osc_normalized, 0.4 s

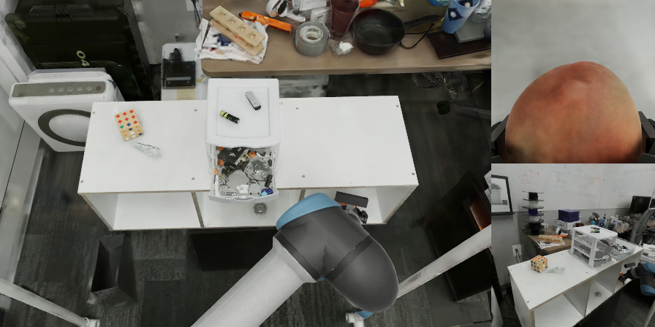R 624 -399 -256, 60 -16 -78, -25 -97 0, 67. Camera 108 -77 1053, 46 -1 -89, -2 -100 0

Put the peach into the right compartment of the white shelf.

[0.044, 0.009, -0.026, 0.009, 0.044, 0.006, 0.36]
